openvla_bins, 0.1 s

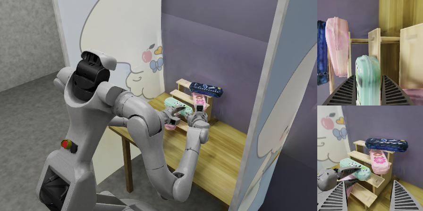R 209 50 1617, 4 -20 98, 100 5 -3, 97. L 155 42 1849, 64 -13 75, -23 91 35, 54. Base. Camera 1215, 0 -83 -56

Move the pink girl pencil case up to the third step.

128 128 128 128 128 128 210 125 129 125 128 127 127 115 128 128 128
